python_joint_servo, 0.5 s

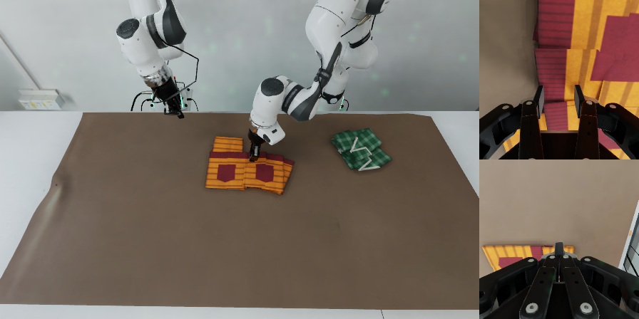R joints 13 -37 2 -154 18 120 100, 336 -258 161, 0 25 -97, -100 7 2, 0. L joints -30 11 -17 -127 -3 143 -126, 410 11 20, 0 -13 -99, 100 -7 1, 41. Camera 1052 -40 879, -59 0 -81, -1 100 1
right.servo_j([0.221, -0.637, 0.030, -2.684, 0.310, 2.087, 1.752])
right.gripper.move(0.000)
left.servo_j([-0.516, 0.188, -0.296, -2.215, -0.050, 2.493, -2.201])
left.gripper.move(0.041)

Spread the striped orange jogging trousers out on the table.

left.servo_j([-0.514, 0.166, -0.298, -2.237, -0.070, 2.504, -2.189])
left.gripper.move(0.040)
